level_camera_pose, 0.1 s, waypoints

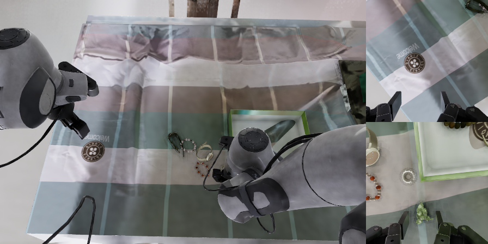R 162 932 275, 1 100 0, 99 -1 -12, 45. L -305 708 365, 0 100 0, 80 0 -60, 63. Camera 964, 0 88 48, 100 0 0
R540733319501600500599499488045 L424677341500600500580500440063

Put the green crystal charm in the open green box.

R540737319500600500599500487044 L424677341500600500580500440062
